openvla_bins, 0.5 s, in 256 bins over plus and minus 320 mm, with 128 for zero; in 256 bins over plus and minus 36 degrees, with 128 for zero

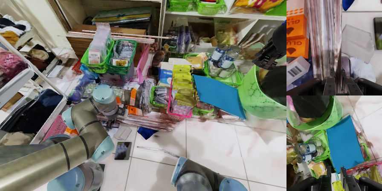R 366 -118 367, 31 9 95, -48 87 7, 20. L -171 145 703, -7 50 86, -20 84 -50, 12. Camera 750, -3 -51 -86

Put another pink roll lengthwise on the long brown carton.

128 128 128 128 128 128 59 127 123 117 128 128 128 8
